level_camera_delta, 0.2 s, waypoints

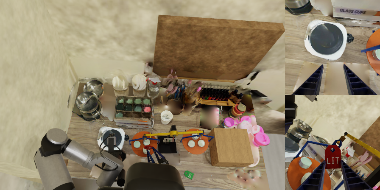R 68 1112 277, -48 -18 86, 70 -66 26, 35. L -121 1170 289, -4 82 58, 100 0 7, 46. Camera 1301, 2 88 48, 100 -2 0

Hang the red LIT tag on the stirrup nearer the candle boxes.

R493499505507499499465 L500500500500500500501
